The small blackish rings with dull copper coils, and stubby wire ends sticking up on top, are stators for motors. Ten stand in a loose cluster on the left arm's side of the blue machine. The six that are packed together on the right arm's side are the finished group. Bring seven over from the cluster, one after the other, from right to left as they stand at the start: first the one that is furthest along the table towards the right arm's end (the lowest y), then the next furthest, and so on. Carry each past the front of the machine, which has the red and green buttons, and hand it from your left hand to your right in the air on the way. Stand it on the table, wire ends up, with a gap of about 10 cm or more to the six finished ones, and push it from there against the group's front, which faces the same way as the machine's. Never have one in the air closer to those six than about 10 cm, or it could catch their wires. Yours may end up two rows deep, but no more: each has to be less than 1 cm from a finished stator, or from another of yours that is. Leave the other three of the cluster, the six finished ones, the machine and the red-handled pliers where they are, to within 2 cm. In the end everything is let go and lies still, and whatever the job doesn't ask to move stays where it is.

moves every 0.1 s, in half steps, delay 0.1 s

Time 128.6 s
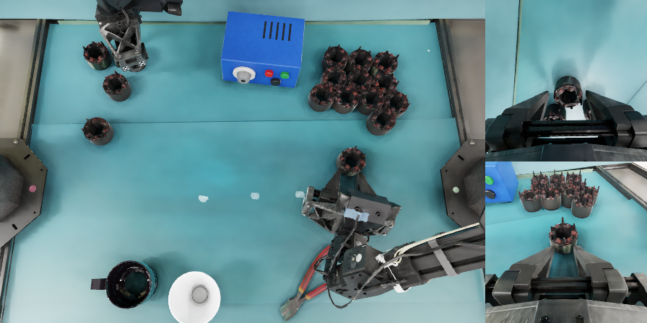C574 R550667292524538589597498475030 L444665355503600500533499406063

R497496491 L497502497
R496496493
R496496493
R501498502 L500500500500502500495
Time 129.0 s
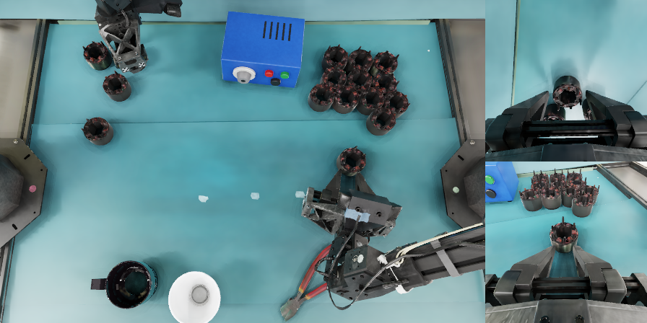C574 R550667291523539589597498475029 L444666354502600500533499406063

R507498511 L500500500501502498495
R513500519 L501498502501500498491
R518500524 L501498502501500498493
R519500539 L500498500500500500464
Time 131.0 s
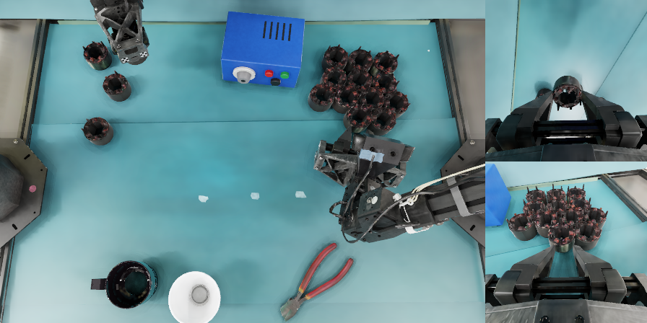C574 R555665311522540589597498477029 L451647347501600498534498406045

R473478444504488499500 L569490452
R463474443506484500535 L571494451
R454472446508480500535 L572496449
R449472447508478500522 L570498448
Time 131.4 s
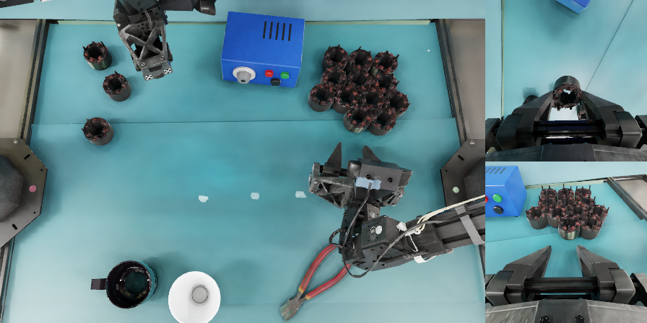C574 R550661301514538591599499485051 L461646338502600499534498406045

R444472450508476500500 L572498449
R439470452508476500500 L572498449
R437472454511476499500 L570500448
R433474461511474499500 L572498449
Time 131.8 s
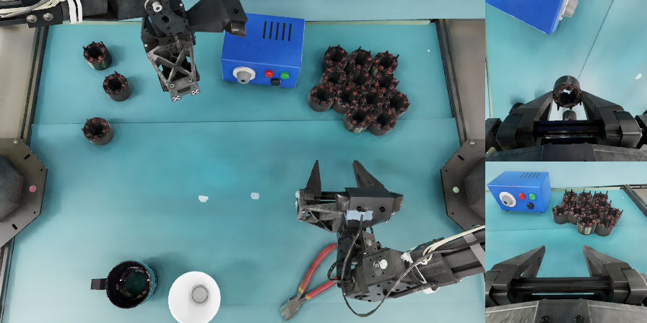C574 R540655292500534594600500500063 L472646329502600499534498406045

R428478468511474499500 L573496447
R425480471511474499500 L571498446
R429484480511474499500 L571496444
R433486486510474501500 L573496445
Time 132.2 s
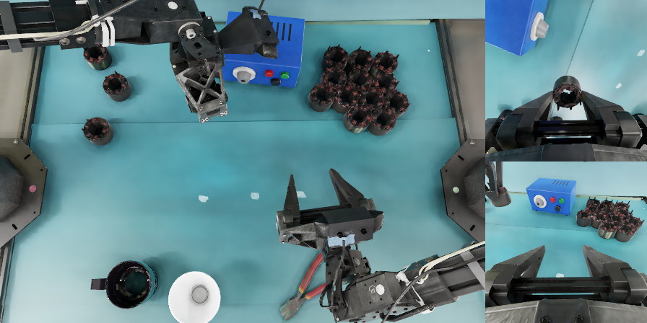C574 R527650286486530594599499515063 L483647321502600499534498406045

R438490492510476501500 L571496446
R449494497508480500500 L571496444
R460498500506484500500 L569494444
R467500505506486500500 L568494448
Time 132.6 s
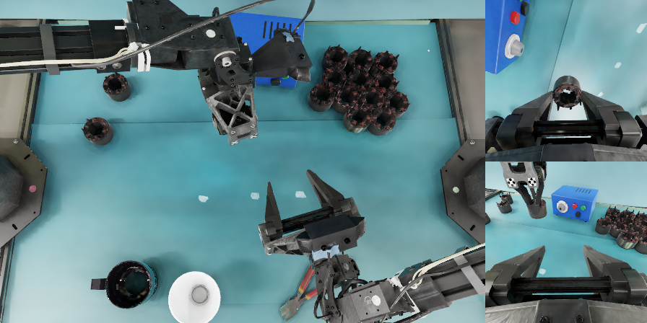C574 R517648284471525592595499530063 L496647311502600499534498406045

R477504506504492499500 L547494462
R488506507 L539492468
R493506508 L538492472
R494506506 L538494470
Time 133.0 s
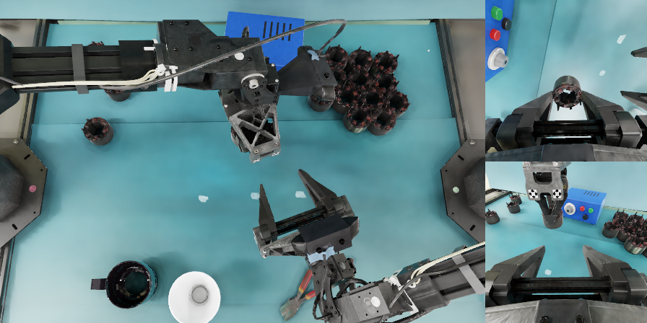C574 R515647284468524592594499534063 L503647306502600499534498406045

R495506509 L537490469
R496504505 L531490474
R499502504 L522488482
L521492486
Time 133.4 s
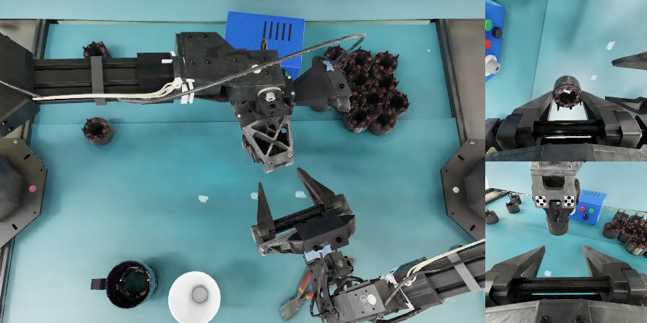C574 R515648285468523592594498533063 L507648302502600499533498406045

L521488486
L522490482
L523488480
L521490479
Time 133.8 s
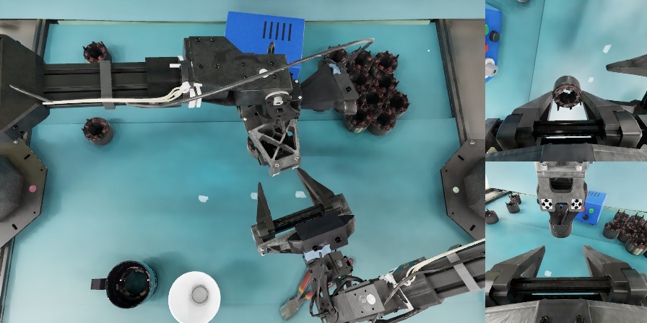C574 R515648285468523592594498533063 L509648301502600499534498406045

L515488486
L512488489
L509490492
L509490492
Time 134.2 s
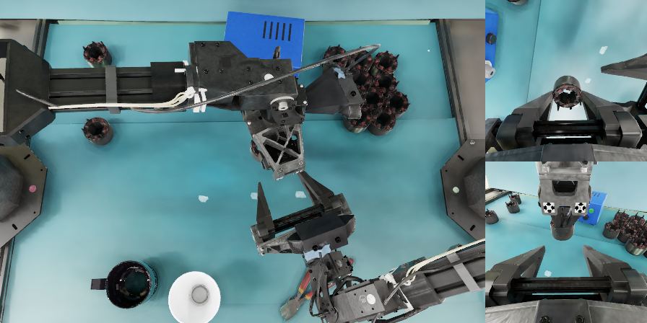C574 R515648285468523592594498533063 L510648300502600499533498406045

L508488494
L508490494
L509492492
L506494495
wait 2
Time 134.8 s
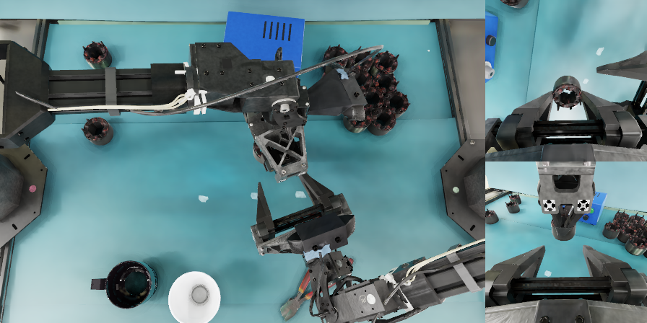C574 R515648285468523592594498533063 L511647299503600499533498406045

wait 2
R492498520
R484496545
R479496563
R482496568
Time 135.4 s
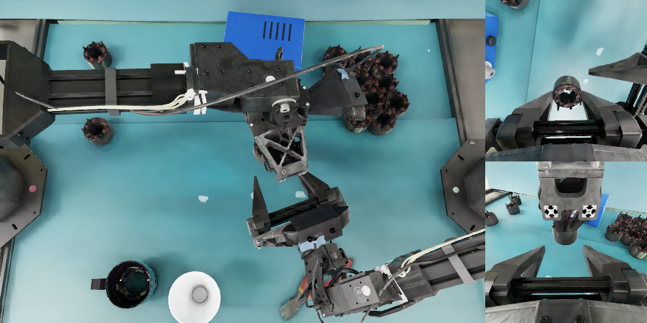C574 R512648289468523592594499533063 L511646299503600499533498406045

R486498554
R490496541
R496494522
R500496506
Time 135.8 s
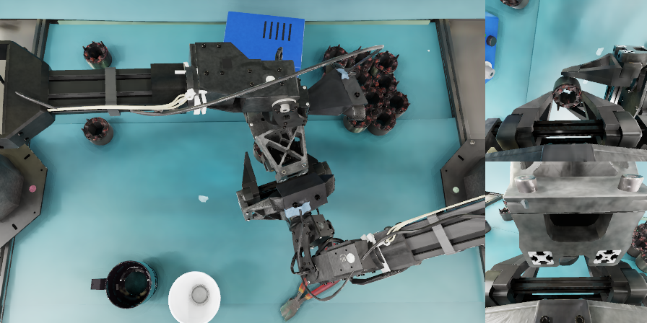C574 R509648298469524592595499533063 L511646299503600499533498406045

R504494499
R504496499
R504496499
R504496499
R504494499500500500460
R502494499500500500460
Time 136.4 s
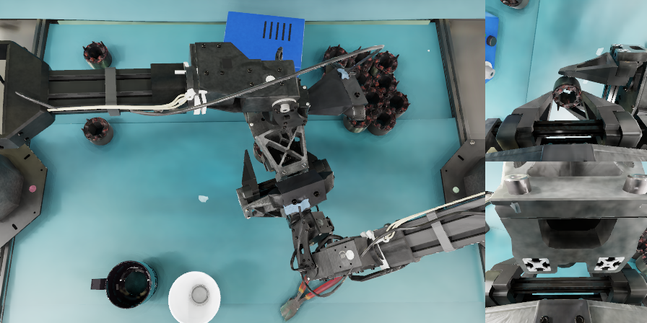C574 R510648299469523592594498533057 L511646299503600499533498406045

R501494498499500502471
R501496498499500502478
R501498498500500500477
R501496498500500500477
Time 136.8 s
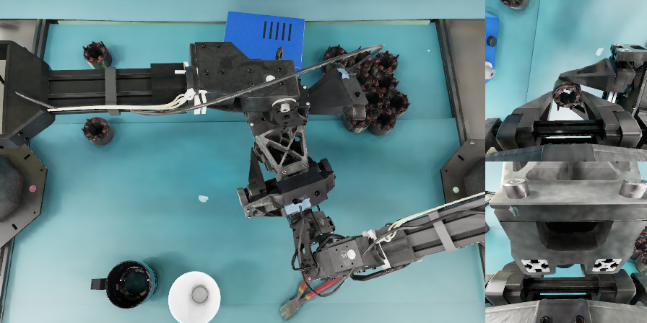C574 R510648299469523592594498533044 L511646299503600499533498406045

L498502499500500500514
L498500499500500500513
L496502499501500502510
hold
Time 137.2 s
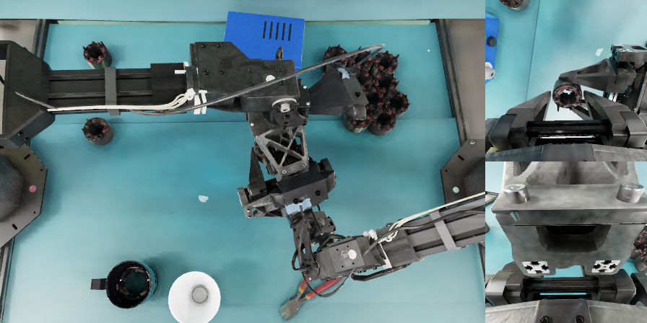C574 R510648299469524592594498533044 L511646299503600499533498406056

hold
hold
R498508499 L500488500
R500518500 L500476500
R500530500 L499456502
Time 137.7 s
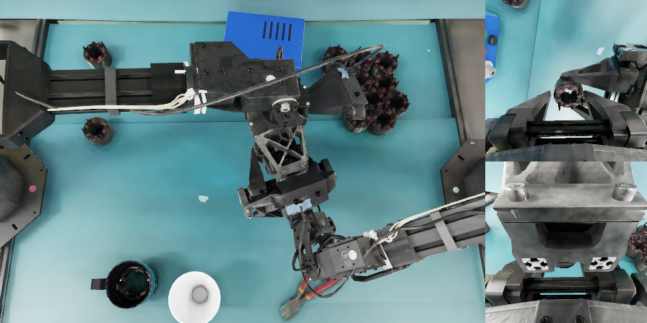C574 R510648299469524592594498533044 L510646299502600500533499406056

R501540498 L501444504
R515538492 L484444510
R527530487 L469450513
R549530490501504498490 L446454513
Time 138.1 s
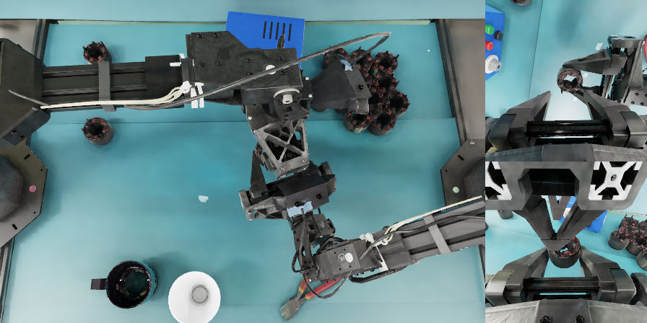C574 R512651297468524592594499533044 L508639299501600500533499406056

R564528496499512498490 L429460514
R560524502499514498490 L434468511
R562520508499524498490 L432472504501500496508
R567518512498532499490 L425476500501500498508
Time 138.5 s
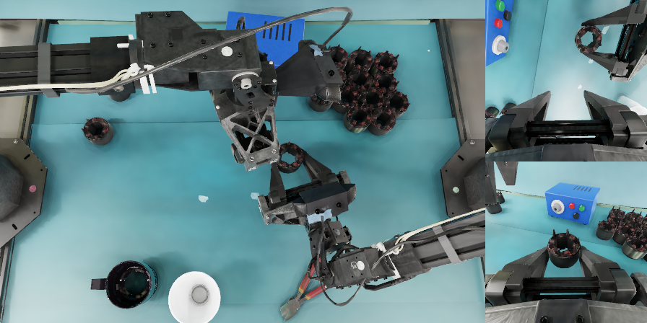C574 R520655297474524593596499527044 L498634300502600500533499406058

R563518513498530499490 L432480498
R562526515497532497490 L433474501
R564532515497534497490 L429470499
R558534516497532497490 L435472499
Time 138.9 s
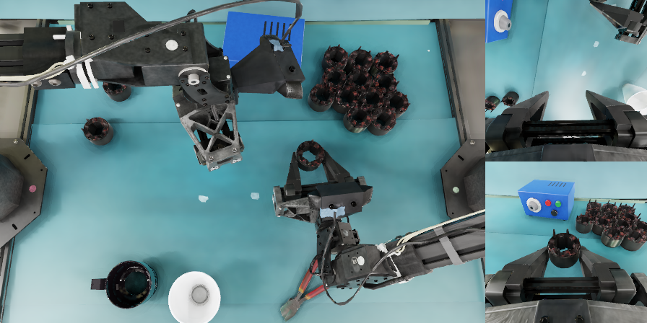C574 R530657298491527596600500509044 L486630299502600500533499406063

R545540516499530496490 L444468500
R535544515499528496490 L449472501
R526542512499528498490 L453474503
R518534510499524498490 L461480503
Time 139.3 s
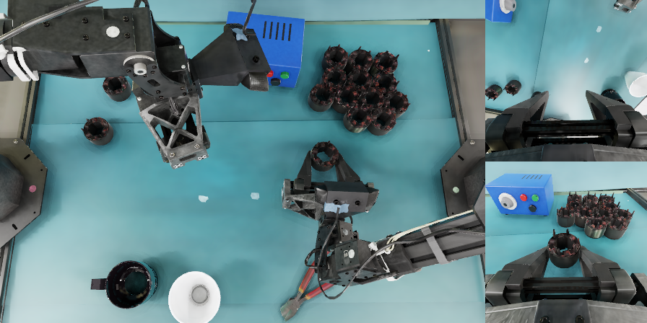C574 R537662299508529595600499491044 L476623298503600500533499406063

R514530508501518498490 L470484503
R510524507501514498490 L477490501
R508520507501514498490 L480492502
R506518508501512498490 L482494503
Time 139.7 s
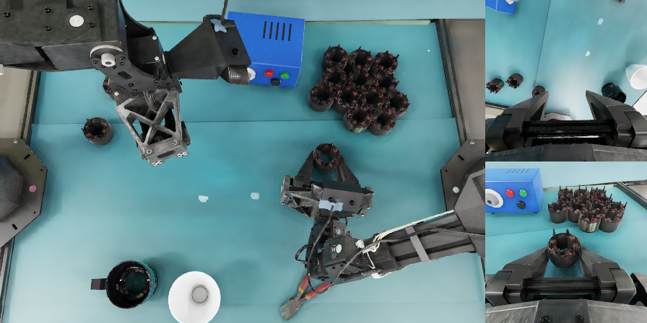C574 R539665299515529594599499484044 L472621298504600500534499406063

R506518508501512498490 L482496503
R506518508501512498490 L484496504
R505518506501510498490 L484494504
R506516506501508498490 L488496505
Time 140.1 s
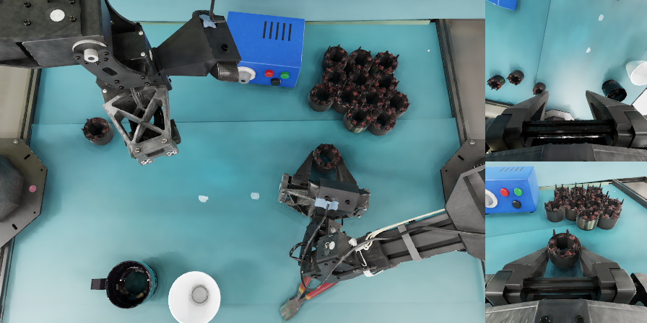C574 R539666299520529593598499480044 L469618298504600500534499406063

R506514506501506498490 L493502504
R504512507501506498490 L494506505
R504510507 L497506503
R504510507 L497506503
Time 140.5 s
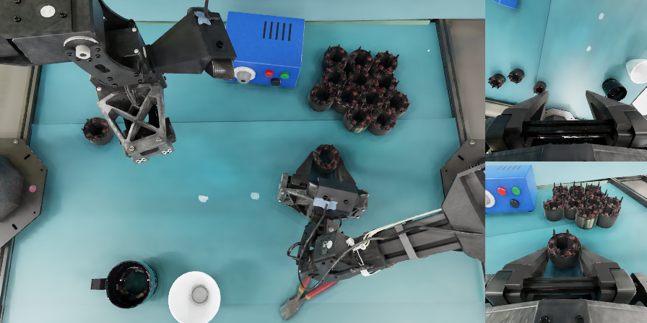C574 R539666300522530593597498478044 L468618298504600500533499406063

R503508505 L497506503
R501506502 L499504502
hold
hold
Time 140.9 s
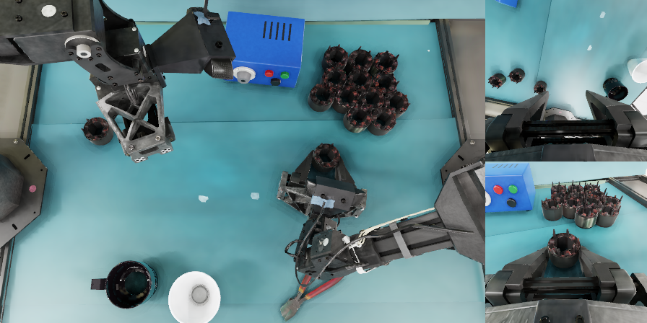C574 R539667300523529593597498476044 L468618298503600500533499406063

hold
hold
R500500500500500500517
R500500500500500500517
R500500500500500500514
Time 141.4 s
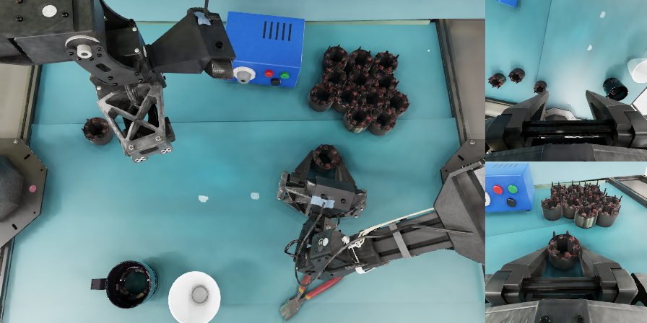C574 R539667300523529593597498476052 L468618298503600500533499406063

hold
hold
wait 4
R496498480493500502500
R491496460486500504500
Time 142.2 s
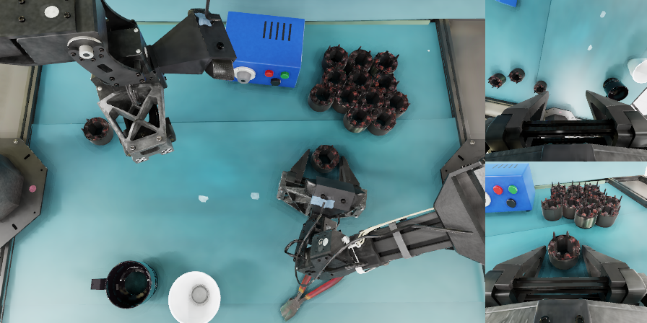C574 R539668300524529593597498476060 L468618298503600500533499406063

R488492450482500505500
R485488447481496507500
R488488463486496504468
R494490479493498502468
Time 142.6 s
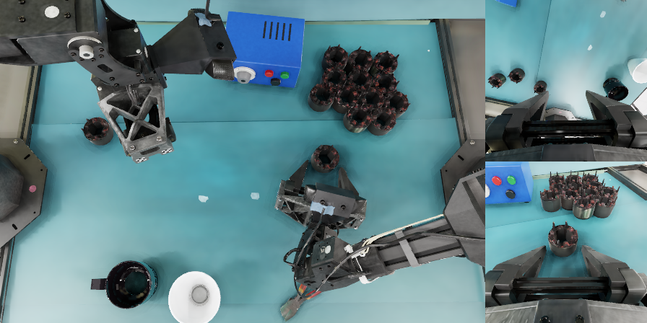C574 R538668294524537590597498475054 L468618298503600500533499406063

R495492488495498503481
R497492491
R497492491
R498490493
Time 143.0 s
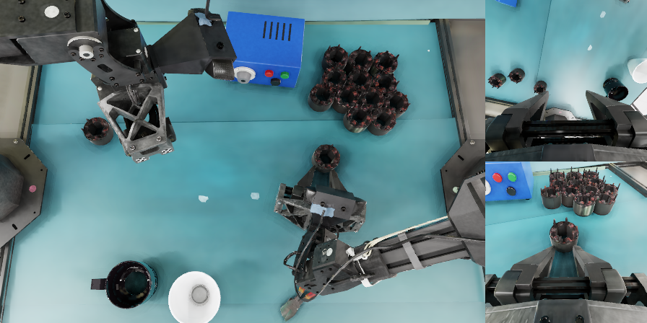C574 R538667293523539589597498475029 L468618298503600500533499406063

R498494493
R504498501
R509498511
R516500517
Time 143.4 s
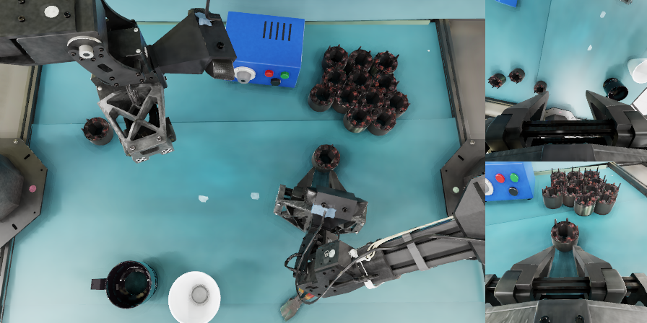C574 R537666292522541589597499477029 L468618298503600500533499406063

R516500522
R517500539
R519500554
R523500570
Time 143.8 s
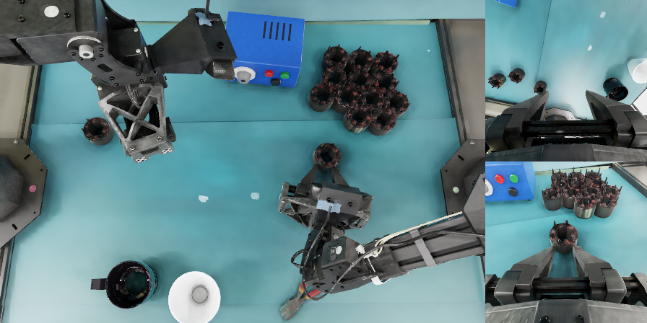C574 R539666295520541589598498479029 L468618298503600500533499406063

R523502574
R524504572
R522502572
R523502568
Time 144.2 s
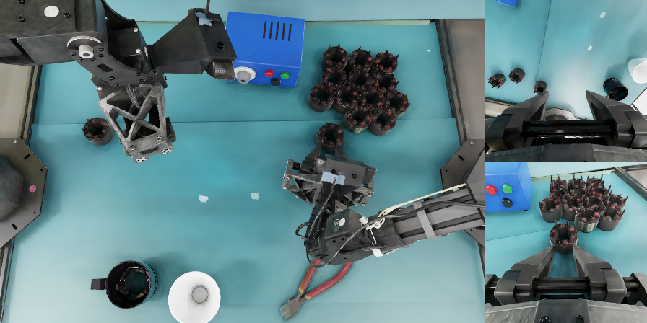C574 R541666305520541589598499478029 L468618298503600500533499406063

R523502568
R521504554
R517502541
R515504526
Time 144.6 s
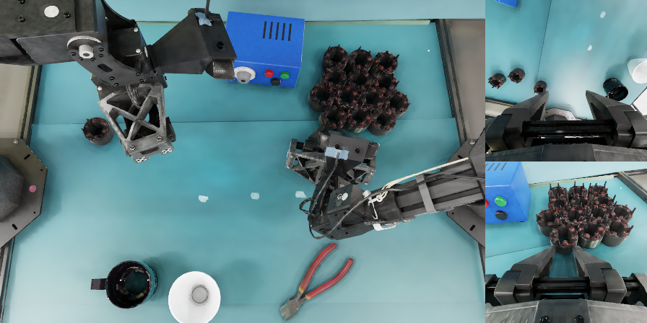C574 R543666314520541589598499478029 L468618298503600500533499406063

R516504517
R509498497
R504492478
R501478456
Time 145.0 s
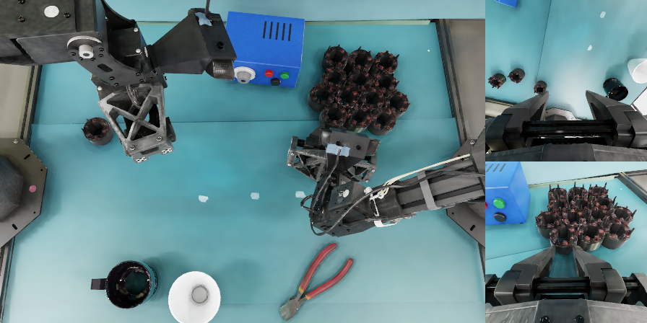C574 R543666314521541589597499478029 L468618298503600500533499406063

R490466438
R486454437502500501536
R486446442502500501536
R489438453500502500522
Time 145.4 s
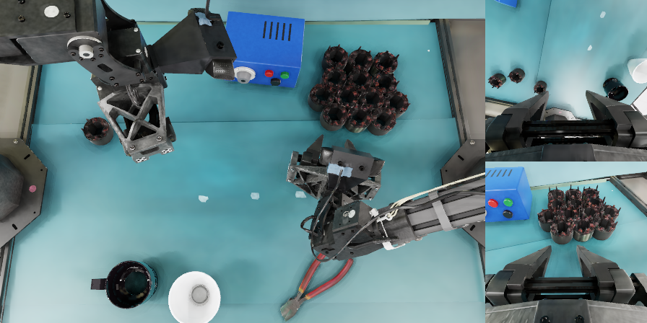C574 R542658303522540589597498477060 L468618298503600500533499406063

R489432461500502500505
R491436468
R492442472
R495466484
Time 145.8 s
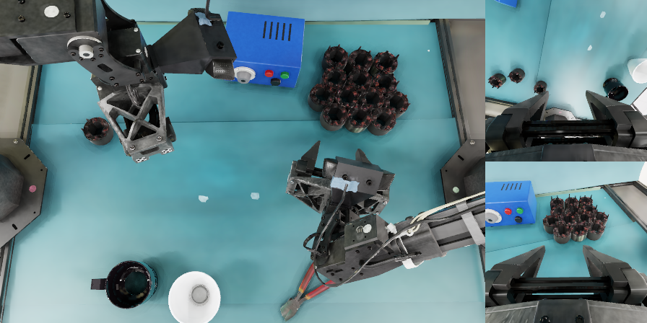C574 R541648297522540589597497477063 L468618298503600500533499406063

R496484493
R498496499
hold
R496500499
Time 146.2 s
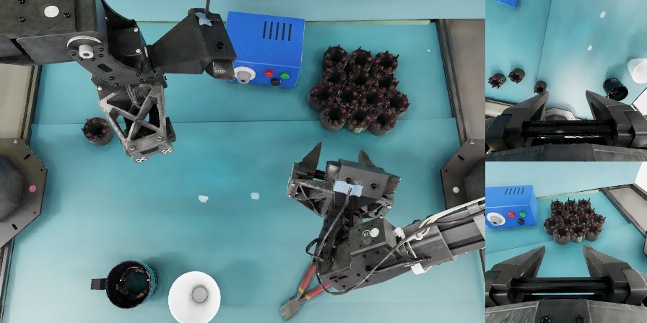C574 R540645296523540589597498476063 L468618298503600500533499406063

R496500501
hold
hold
hold
hold
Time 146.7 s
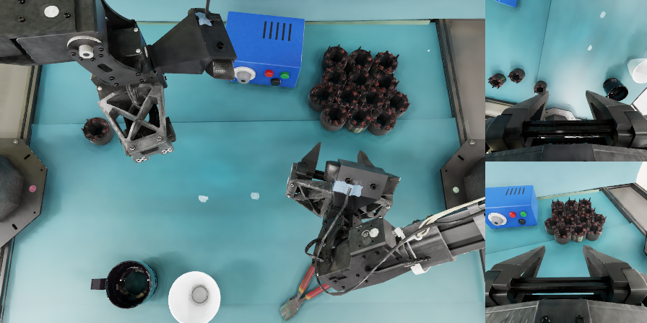C574 R540645296522540589597498476063 L468618298503600500533499406063

hold
hold
hold
hold
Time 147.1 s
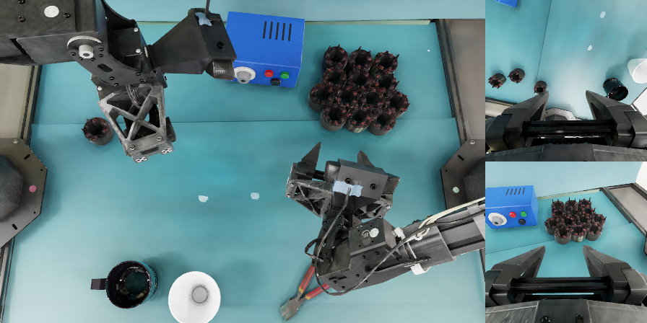C574 R540645296522540589597498476063 L468618298503600500533499406063

hold
hold
hold
hold
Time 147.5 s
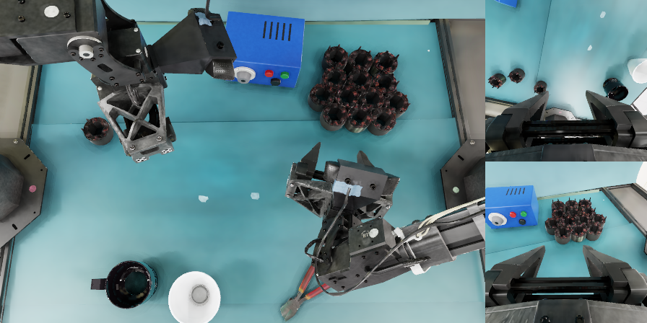C574 R540645296522540589597498476063 L468618298503600500533499406063

hold
hold
hold
hold
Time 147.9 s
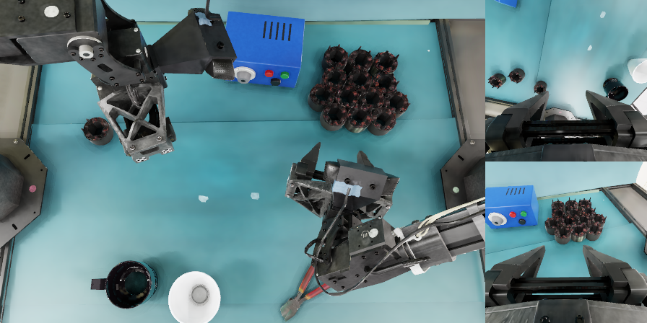C574 R540645296522540589597498476063 L468618298503600500533499406063

done
